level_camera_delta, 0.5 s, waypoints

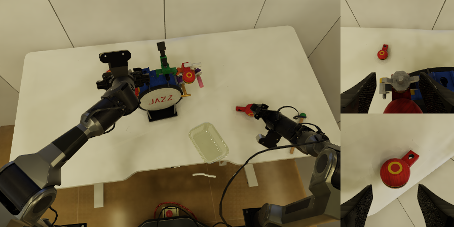R 320 806 389, -24 65 72, -83 -52 20, 66. L -144 634 431, -16 66 73, 98 2 19, 61. Camera 868, 0 90 43, 100 1 0

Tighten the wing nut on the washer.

R500500500500500500501 L504491502504476496501
